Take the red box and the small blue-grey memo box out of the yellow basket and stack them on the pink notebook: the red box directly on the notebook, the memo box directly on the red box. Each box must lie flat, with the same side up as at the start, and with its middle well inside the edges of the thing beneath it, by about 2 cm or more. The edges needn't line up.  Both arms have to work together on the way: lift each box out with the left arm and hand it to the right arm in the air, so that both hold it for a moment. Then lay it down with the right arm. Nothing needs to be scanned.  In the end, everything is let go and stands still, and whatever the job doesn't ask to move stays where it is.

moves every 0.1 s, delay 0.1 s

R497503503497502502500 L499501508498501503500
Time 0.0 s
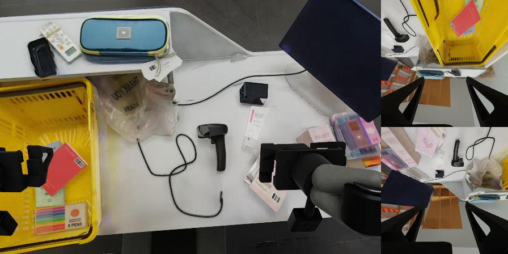C570 R544626286498581559400500496089e588624204 L424629283506583555400507502089e380625202

R493505506494503504500 L499503515496503507500
R486512513488507508500 L497506531493506514500
R482516518484510511500 L496506543491508520500
R478520520481511513500 L494505546490509523500
R477520521480512514500 L494503544490510525500
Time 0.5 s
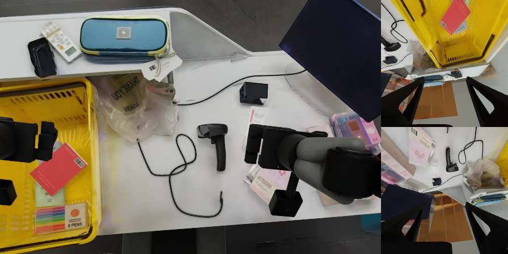C570 R537633293492591540402486512089e590619212 L422633299491590543402484513089e378611217

R476519522480511514500 L483499526492508526500e507443536
R474518522481511514500 L474491508495506528500e506442514
R477515518480511514500 L466478491500505528500
R481512513479511513500e500473526 L461472483503504528500
R489505507479511512500e501474519 L461480476507507524500e510437454
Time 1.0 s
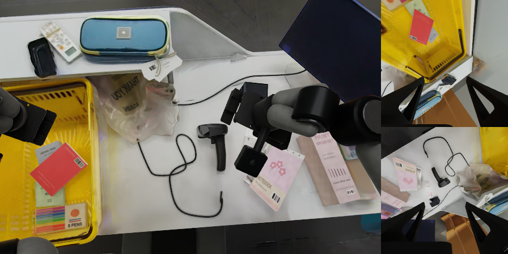C570 R527645302473596504413474543089e589611227 L408634302455584532419447525089e380587228

R493490503482510511500 L461485471510511524500e519436435
R495485502482510511500 L469500464514519517500e527447406
R501497500478511510500 L475513458519527514500e535465380
R500499498478511510500 L494533457515537512500e532481386
R500498498478511510500e499488507 L513552458510548511500e529495396
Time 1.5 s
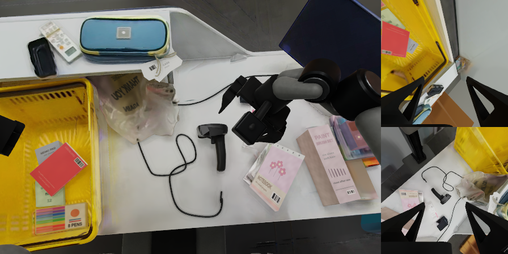C570 R524642301453586477428479566089e589604233 L390634298441572536429432520089e383574216

R500498498478510511500e499487507 L537571462502557511500e524506424
R500494499479510510500 L559587467493564511500e523505456
R499489500480510510500 L570598471488563510500e520505486
R500496499478510510500 L569606473486562513500e518504515
R500498499478510510500 L556614470485554516500e515505536
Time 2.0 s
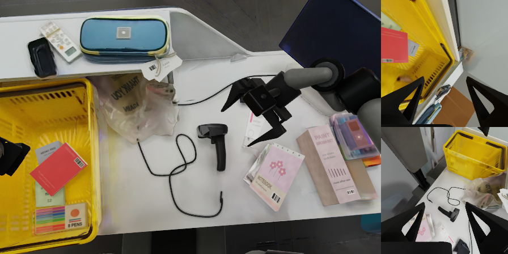C570 R523641300434563459444495582089e588601236 L394648296450570551434431531089e386573208

R500498498478510510500 L543616467486544515500e513508552
R501498498477510511500e500497502 L526605470489532513500e510512559
R501498499477511511500e500496501 L513586478493518509500e506519558
R500497499478510510500 L506544496498505503500
R498491499480509511500 L507517510503501499500
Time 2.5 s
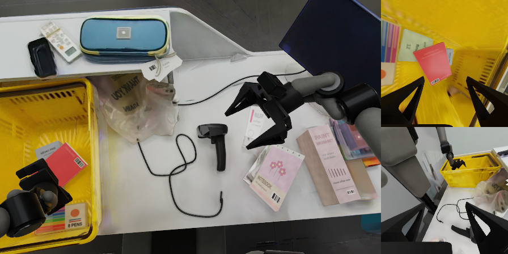C570 R523641299415526454461526588089e588602237 L407690285464574557462432563089e389580226

R500494499479510511500 L501511502
R500498497477510511500 L500506499
R499496498478510512500
R499497498478511511500
R500498500478512511500
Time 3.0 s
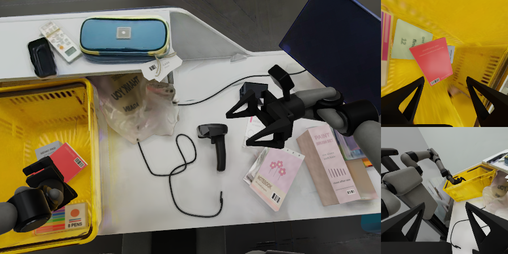C570 R523638298406492467468554578089e590606234 L407693286464573558462432563089e389582230

R500497500478511511500
R499496501480510511500
R499496501481510510500
R499496501486508507500
R500496500491506505500
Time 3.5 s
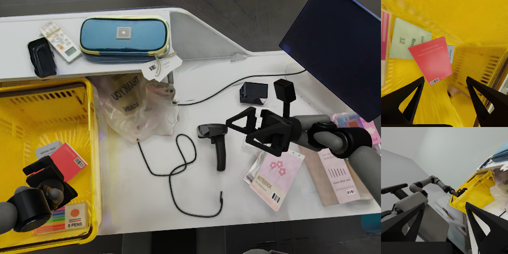C570 R523639298406468491469574559089e592614227 L407693286464573558462431562089e389582230

R500496501496503503500
R500497501
R499498501
R499498501
R500498501
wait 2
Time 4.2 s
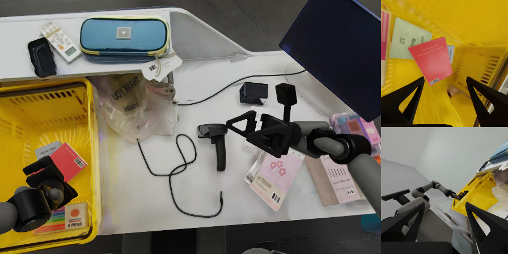C570 R523638298406465494468576557089e593617224 L407693286464573558462431562089e389583231

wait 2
L502519500
L504537500
L504541498
L503533501501500500500
L498519508504500502500
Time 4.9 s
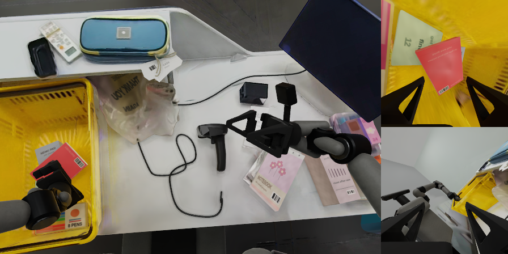C570 R523638298406465494468576557089e593617224 L407705287463572559463431562089e389591238

L496511509504500503500
L494503514505500502500
L493500516505500502500
L494498513503500502500
L496497511e505496506
